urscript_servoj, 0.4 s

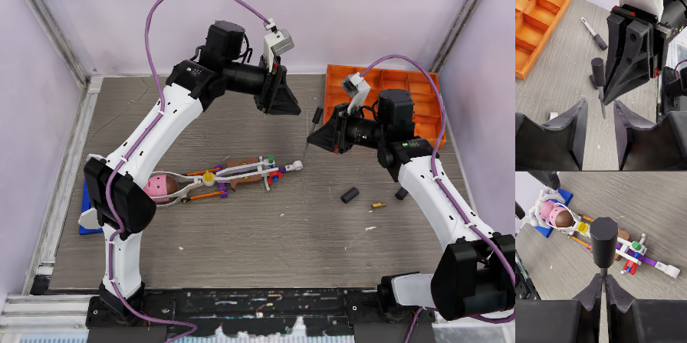R joints 8 76 58 -11 -45 11, 334 -128 241, 50 80 -33, 61 -60 -51, 5. L joints -33 117 123 -37 50 3, 364 -82 321, 5 -94 -33, -92 -17 36, 25. Camera -162 -9 962, 49 1 -87, -1 -100 -2
servoj([0.1443, 1.3267, 1.0160, -0.1920, -0.7898, 0.1997]) # right
rq_move(240) # right
servoj([-0.5770, 2.0406, 2.1537, -0.6535, 0.8738, 0.0464]) # left
rq_move(182) # left

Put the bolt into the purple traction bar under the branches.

servoj([0.1533, 1.3350, 1.0583, -0.1366, -0.8165, 0.2130]) # right
rq_move(255) # right
rq_move(180) # left
